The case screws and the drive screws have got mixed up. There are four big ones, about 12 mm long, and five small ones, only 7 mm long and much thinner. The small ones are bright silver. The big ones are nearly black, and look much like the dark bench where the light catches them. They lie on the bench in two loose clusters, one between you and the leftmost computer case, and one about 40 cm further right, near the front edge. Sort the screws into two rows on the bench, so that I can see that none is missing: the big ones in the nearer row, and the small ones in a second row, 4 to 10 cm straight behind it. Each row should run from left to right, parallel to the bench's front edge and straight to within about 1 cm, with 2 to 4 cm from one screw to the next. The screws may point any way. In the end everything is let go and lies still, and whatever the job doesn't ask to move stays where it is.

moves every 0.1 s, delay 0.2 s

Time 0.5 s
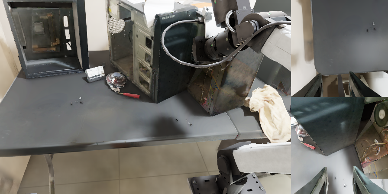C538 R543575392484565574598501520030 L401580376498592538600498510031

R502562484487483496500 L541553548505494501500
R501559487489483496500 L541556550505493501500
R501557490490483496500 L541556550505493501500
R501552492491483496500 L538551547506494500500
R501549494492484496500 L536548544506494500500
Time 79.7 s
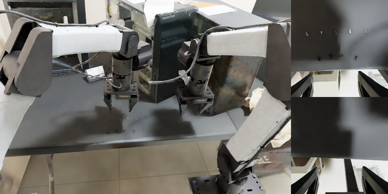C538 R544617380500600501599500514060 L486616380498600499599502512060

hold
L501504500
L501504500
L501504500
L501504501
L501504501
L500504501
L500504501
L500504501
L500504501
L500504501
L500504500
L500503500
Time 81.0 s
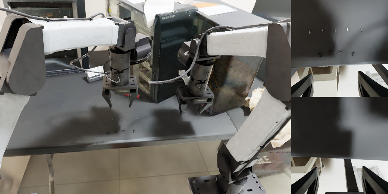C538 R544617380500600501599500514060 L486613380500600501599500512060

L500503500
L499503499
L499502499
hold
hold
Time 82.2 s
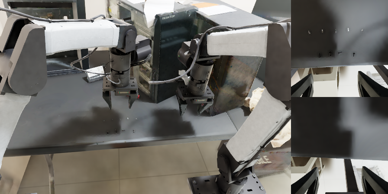C538 R544617380500600501599500514060 L486614379499600500599501512060

hold
hold
hold
hold
hold
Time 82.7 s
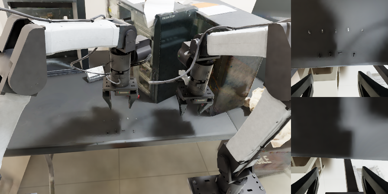C538 R544617380500600501599500514060 L486614379499600500599501512060

done
